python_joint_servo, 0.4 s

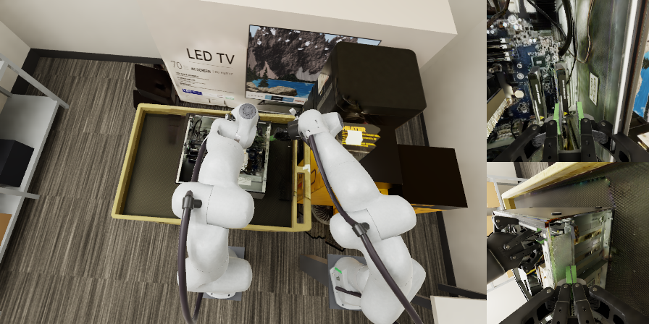R joints 48 39 -30 -97 83 120 -26, 619 104 148, 1 74 -67, -3 -67 -74, 0. L joints 3 26 -10 -113 11 150 -101, 661 235 111, 20 1 -98, 98 -4 20, 26. Camera 146 218 1218, 30 2 -95, 7 -100 0
right.servo_j([0.831, 0.688, -0.528, -1.690, 1.446, 2.092, -0.446])
right.gripper.move(0.000)
left.servo_j([0.060, 0.460, -0.178, -1.976, 0.196, 2.625, -1.762])
left.gripper.move(0.026)

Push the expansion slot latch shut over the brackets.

right.servo_j([0.835, 0.721, -0.518, -1.646, 1.461, 2.117, -0.432])
left.servo_j([0.073, 0.406, -0.199, -1.998, 0.163, 2.585, -1.747])
